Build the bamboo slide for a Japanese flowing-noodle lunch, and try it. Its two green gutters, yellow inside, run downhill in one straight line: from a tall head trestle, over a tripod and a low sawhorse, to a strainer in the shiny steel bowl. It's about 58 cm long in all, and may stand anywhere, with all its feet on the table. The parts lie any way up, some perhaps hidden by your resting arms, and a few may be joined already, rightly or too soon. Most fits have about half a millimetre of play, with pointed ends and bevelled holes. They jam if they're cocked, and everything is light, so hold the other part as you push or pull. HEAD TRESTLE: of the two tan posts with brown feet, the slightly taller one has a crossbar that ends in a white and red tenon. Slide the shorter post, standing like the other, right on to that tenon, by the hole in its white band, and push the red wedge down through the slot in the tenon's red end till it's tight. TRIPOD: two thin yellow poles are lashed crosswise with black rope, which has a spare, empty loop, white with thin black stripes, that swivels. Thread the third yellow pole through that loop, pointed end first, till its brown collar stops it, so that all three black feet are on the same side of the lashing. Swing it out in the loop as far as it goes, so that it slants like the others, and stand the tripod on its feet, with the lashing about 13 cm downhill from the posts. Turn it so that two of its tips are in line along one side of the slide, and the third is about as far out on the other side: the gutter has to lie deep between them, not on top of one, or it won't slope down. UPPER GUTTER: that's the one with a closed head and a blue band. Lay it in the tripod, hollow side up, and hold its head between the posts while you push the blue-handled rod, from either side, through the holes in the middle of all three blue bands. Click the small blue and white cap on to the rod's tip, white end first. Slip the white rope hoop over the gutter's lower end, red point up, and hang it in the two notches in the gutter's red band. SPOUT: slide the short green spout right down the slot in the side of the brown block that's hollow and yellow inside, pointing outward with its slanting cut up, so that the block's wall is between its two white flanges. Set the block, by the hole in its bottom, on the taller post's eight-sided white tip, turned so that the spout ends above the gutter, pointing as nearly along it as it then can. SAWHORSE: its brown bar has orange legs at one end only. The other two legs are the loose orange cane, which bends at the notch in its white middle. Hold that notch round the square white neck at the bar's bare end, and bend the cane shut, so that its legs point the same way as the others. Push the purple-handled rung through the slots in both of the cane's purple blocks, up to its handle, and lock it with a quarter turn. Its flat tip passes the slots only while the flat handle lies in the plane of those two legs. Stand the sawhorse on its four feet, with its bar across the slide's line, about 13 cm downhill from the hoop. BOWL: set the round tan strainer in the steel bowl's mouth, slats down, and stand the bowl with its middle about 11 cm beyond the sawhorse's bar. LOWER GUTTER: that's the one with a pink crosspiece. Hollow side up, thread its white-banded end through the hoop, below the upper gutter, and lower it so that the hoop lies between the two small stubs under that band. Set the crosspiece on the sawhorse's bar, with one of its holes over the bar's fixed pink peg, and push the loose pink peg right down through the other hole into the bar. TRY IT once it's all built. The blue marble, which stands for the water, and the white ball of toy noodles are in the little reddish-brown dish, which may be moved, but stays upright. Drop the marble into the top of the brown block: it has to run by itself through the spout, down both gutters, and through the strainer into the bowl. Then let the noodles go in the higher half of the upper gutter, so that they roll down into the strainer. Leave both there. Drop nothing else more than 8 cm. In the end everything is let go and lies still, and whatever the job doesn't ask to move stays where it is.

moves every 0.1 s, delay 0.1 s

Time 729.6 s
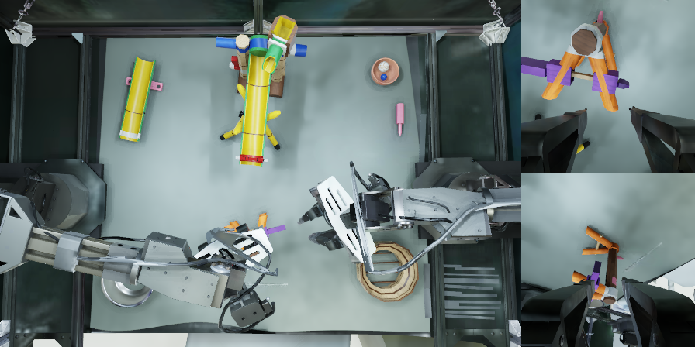C585 R525670236455587480444490582027 L489672232501599516592493539038

R516485498506480500500 L511504488509520500500
R515484499506480501500 L511503488509520500500
R515483499506481501500 L511503487510520500500
R514483499506481501500 L511502486510520500500
R515483498506480501500 L511503485509520500500
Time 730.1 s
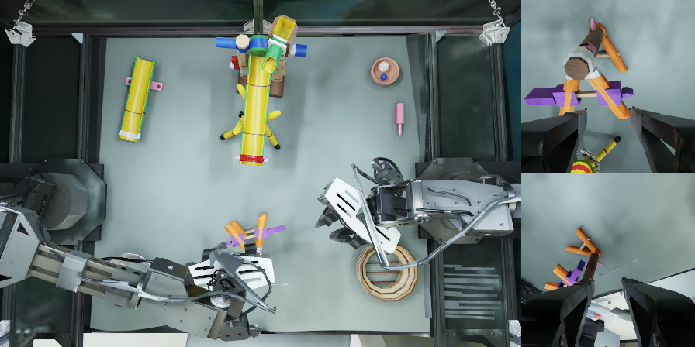C585 R534667236463590476421483559027 L491672228506596527599491509038

R514483498506480501500 L511502485509520500500
R514483498506480501500 L512502485510520500500
R514483499506480501500 L512503484510520500500
R515483500507480501500 L511503482510520500500
R515484499507480501500 L510505482510519501500
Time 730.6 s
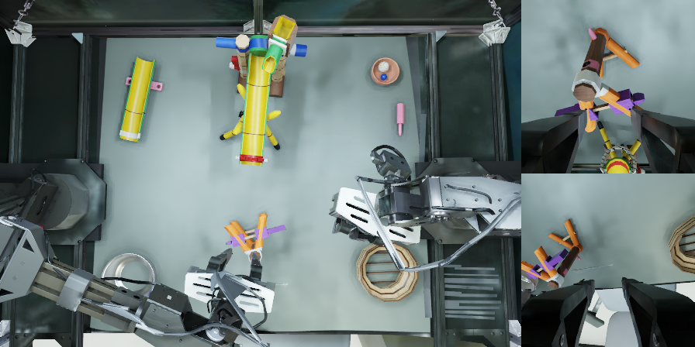C585 R542662235472593475406479529027 L494673223515592537597493478038

R515484499507480501500 L510507481511519501500
R515484499507480500500 L510517484510517500500
R515484498507479500500 L509526485508515500500
R514484497507480501500 L507533494506510501500
R512486498506483501500 L506533501504506502500
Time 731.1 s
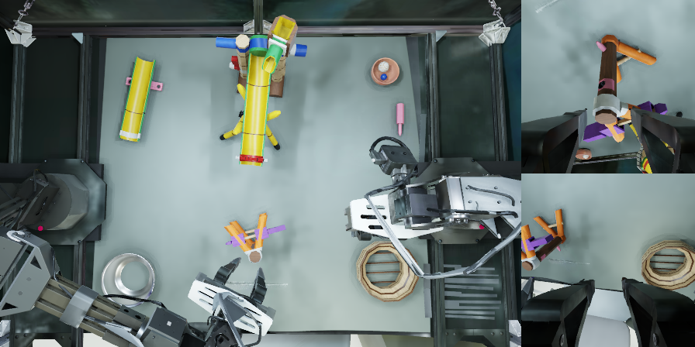C585 R550658236480595478402479497027 L498679218524587543590497457038

R510488498505486501500 L504529505503503502500
R509489498504486501500 L503519503
R510488498505485501500 L502511503
R509488498505486501500 L501508502
R505491497503491501500 L501507502
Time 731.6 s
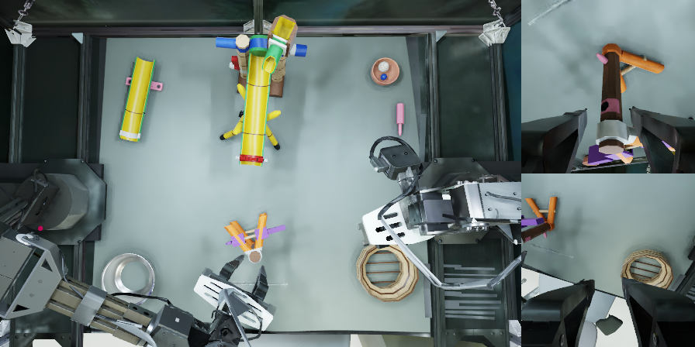C585 R555654236485597481405480474027 L498684218524587543589498454038

R503492498502493501500 L501507502
R503491498502492501500 L501506502
R505491498503491501500 L501506502
R505491498503490501500 L501506502
R505491498503491501500 L501506502
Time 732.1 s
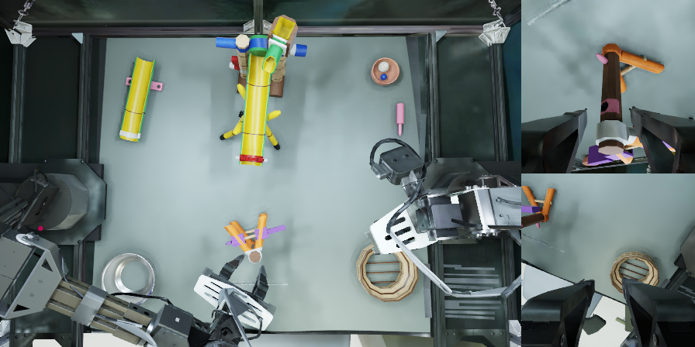C585 R558653236488598483409482463027 L498684218524587543589498454038

R502492498502494501500 L501507502
R500493498501497502500 L501507502
R498495497 L501505501
R498496497 L500502500
R498496498
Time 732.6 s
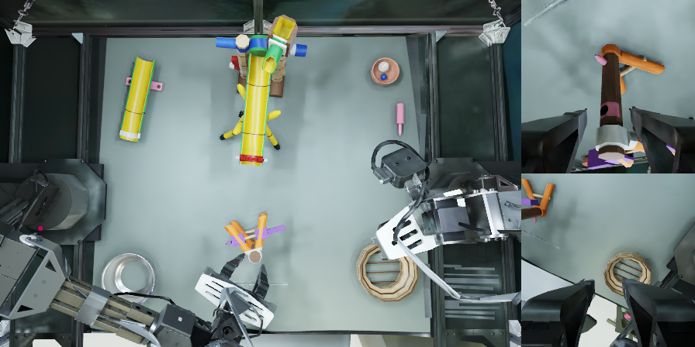C585 R559652236488598484411482458027 L499686219524587544589499454038

R497496498
R497496498
R497496498
R497496498
R497496498
R498497499
hold
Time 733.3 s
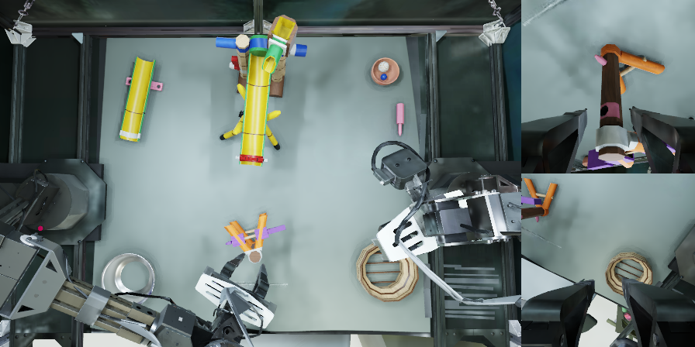C585 R559651236487598484411481458027 L499686219524587544589499454038

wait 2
L501503501
L501507503
L502511505
L502511507
L502511507
L502511508
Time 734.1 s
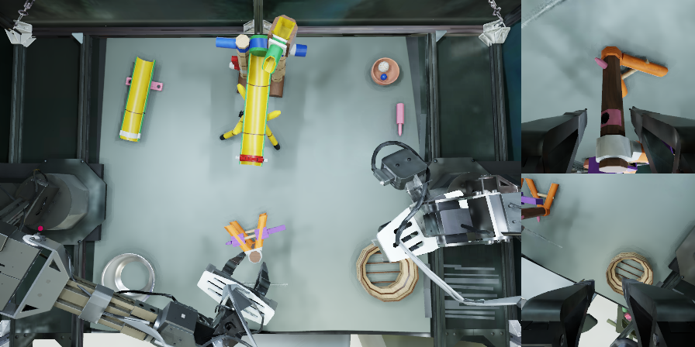C585 R559651236487598484411481458027 L499689220524587544588499453038

L501511507
L501510507
L501508506
L501507505
L500509506
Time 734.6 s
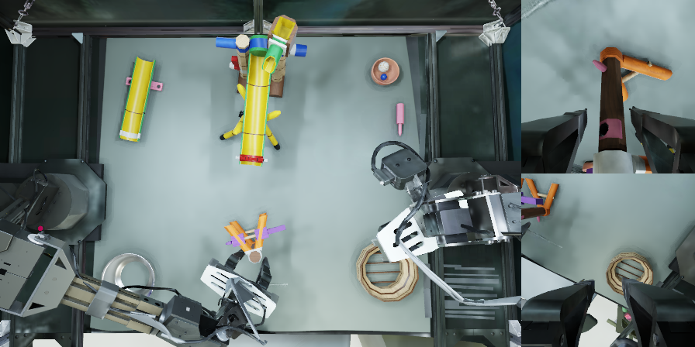C585 R558651236487598484411481458027 L500693221524587544588499453038

L500508506
L501505505
L500503504
L500502503
L499502502
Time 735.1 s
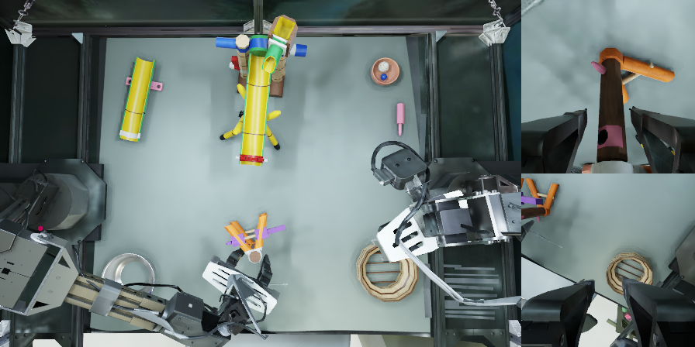C585 R558651236487598484411481458027 L500695222524587544588499453038

L499502502
L499502502
L499502502
L499501502
L500500502
L500501502
L500500502
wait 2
L500500500500500500463
L500500501500500500463
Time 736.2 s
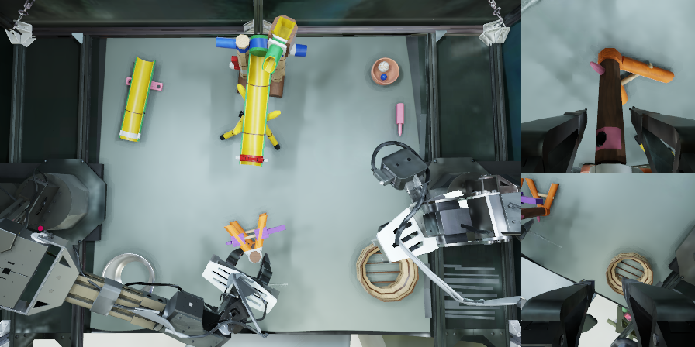C585 R558651236487598484411481458027 L500695223524587544589499454024

L500500500500500500477
L500500500500500500479
L500500501500500500479
L500500500500500500479
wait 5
L500488500
L500476500499500499490
L503465493494498497490
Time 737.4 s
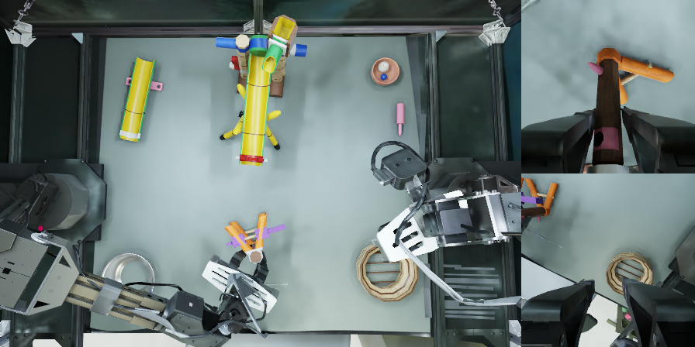C585 R558651236487598484411481458027 L499695223522587545589502454022

L509454486489496492490
L512447480485494489490
L512446476482493488490
L512444474480493487490
L511441473478493487490
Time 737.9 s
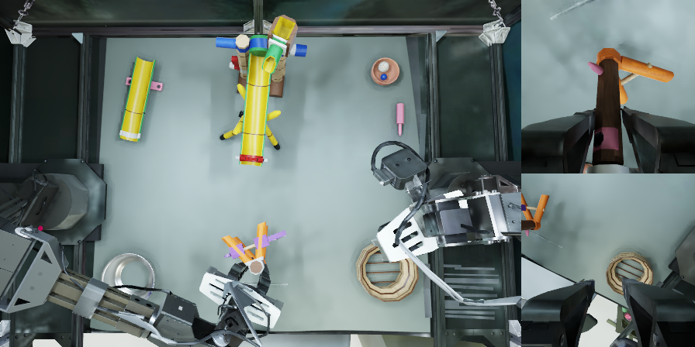C585 R558651236487598484411481458027 L502679216527591530592485463022

L510440474478493487490
L508439474478494488490
L506438472477495488490
L505439471476496488490
L504441471476497488490
